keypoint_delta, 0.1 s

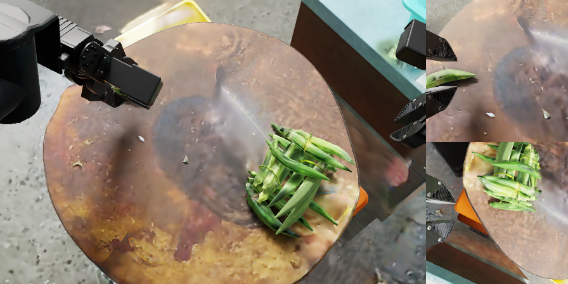R 296 683 324, -24 97 10, 38 0 93, 25. L -156 750 434, 17 95 27, -46 32 -83, 38. Camera 957, 0 92 40, 100 0 0

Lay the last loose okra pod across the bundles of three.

R500500500498500496501500504 L499507501496501496501498503
